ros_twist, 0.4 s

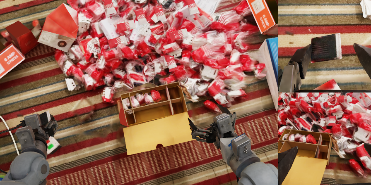R 302 -207 228, 81 12 -58, 13 -99 -1, 101. L 460 297 88, 62 -7 -78, -5 -100 6, 65. Camera 139 50 1328, 24 -8 -97, -30 -95 0

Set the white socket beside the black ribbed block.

right_twist: {linear: {x: 0.000, y: 0.000, z: 0.000}, angular: {x: 0.00, y: 0.00, z: 0.00}}
right_gripper: {position: 0.101}
left_twist: {linear: {x: 0.148, y: -0.197, z: -0.024}, angular: {x: 0.10, y: 0.47, z: 0.18}}
left_gripper: {position: 0.050}
